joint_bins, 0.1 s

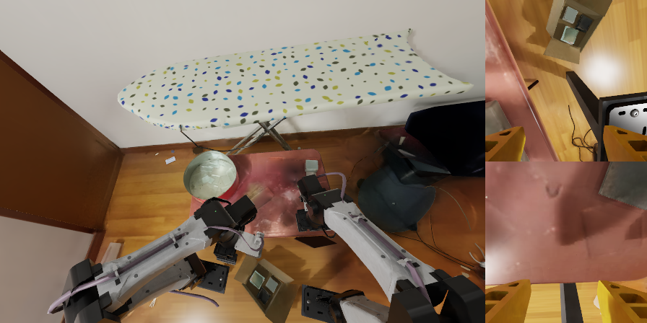R joints 24 88 52 -54 5 10, 228 -141 531, 3 -7 -100, 25 -97 8, 49. L joints -40 68 44 -70 11 52, 102 107 568, -15 -10 -98, -99 3 15, 56. Camera 59 2 1206, 49 19 -85, 20 -97 -11

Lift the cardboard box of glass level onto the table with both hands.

154 118 114 131 132 128 109 134 130 127 127 129 118 149
